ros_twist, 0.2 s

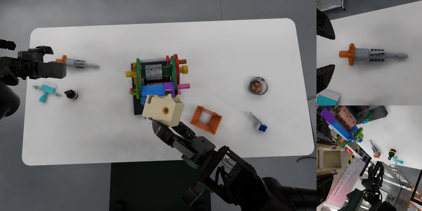R 345 -8 271, 63 69 -34, -14 54 83, 64. L 602 407 93, 43 2 -90, -89 16 -43, 51. Camera 284 -8 867, 17 1 -99, -3 -100 -1

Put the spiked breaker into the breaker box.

right_twist: {linear: {x: 0.022, y: 0.004, z: 0.019}, angular: {x: 0.23, y: 0.24, z: -0.14}}
right_gripper: {position: 0.051}
left_twist: {linear: {x: 0.013, y: 0.005, z: -0.026}, angular: {x: 0.09, y: -0.08, z: 0.02}}
left_gripper: {position: 0.052}
